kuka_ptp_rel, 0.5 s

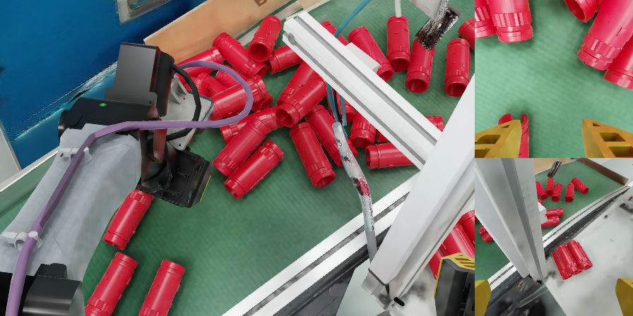R joints -19 51 65 -49 -16 -10, 267 -212 311, 84 -1 -54, -2 -100 -1, 93. L joints -6 117 91 -43 6 15, 469 104 81, 35 -14 -93, -37 -93 0, 43. Camera 76 4 777, 52 3 -85, 5 -100 0

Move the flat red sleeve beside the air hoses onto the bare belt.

L: PTP_REL {A1 -10.41, A2 0.78, A3 -7.78, A4 20.87, A5 0.89, A6 -34.09}
L: GRIP(42.2)
